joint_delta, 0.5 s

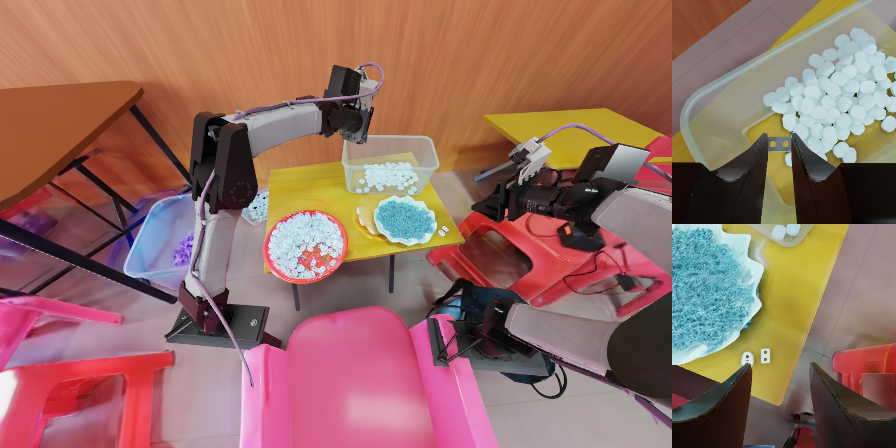R joints -27 66 41 -24 -51 -41, 293 -329 139, 72 50 -48, 57 -83 -1, 39. L joints -32 129 117 -18 0 0, 532 -28 170, 72 -46 -51, -53 -85 0, 16. Camera -90 -5 549, 59 8 -81, 8 -100 -4

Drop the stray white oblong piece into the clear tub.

R500500500500500500501 L501500500500502500524
